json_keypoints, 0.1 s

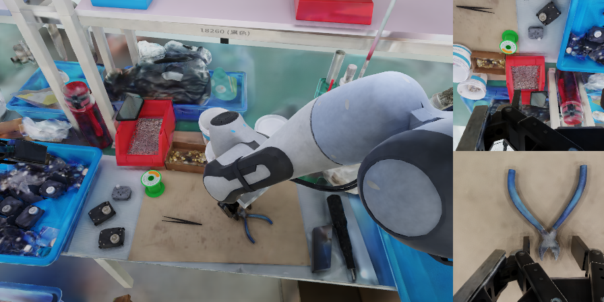R 459 -45 25, -18 -16 -97, -70 71 1, 51. L 347 361 411, 48 -2 -88, -1 100 -2, 88. Camera 53 -11 811, 63 2 -77, 3 -100 0
{"right": {"points": [481.1, -25.6, 141.2, 484.2, -70.5, 24.3, 434.0, -19.6, 25.3]}, "left": {"points": [289.4, 363.1, 516.3, 346.9, 414.9, 409.9, 347.7, 307.3, 412.4]}}

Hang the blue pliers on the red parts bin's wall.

{"right": {"points": [479.6, -25.4, 138.2, 484.0, -71.1, 21.8, 433.9, -20.7, 21.8]}}
